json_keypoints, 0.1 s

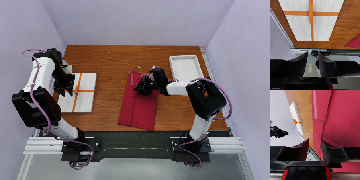R 324 -6 56, 34 72 -60, -7 -62 -78, 44. L 248 381 148, -1 0 -100, 1 -100 0, 37. Camera -118 20 844, 49 -1 -87, 0 -100 2
{"right": {"points": [282.8, -92.5, 127.6, 326.5, 13.8, 80.6, 321.9, -25.6, 30.5]}, "left": {"points": [249.2, 381.9, 267.6, 247.9, 353.0, 147.7, 247.1, 409.9, 147.5]}}

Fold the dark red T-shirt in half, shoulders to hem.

{"right": {"points": [282.8, -92.5, 127.6, 326.4, 13.7, 80.4, 321.8, -25.7, 30.5]}, "left": {"points": [249.3, 381.9, 267.5, 248.0, 353.5, 147.6, 247.2, 409.5, 147.4]}}
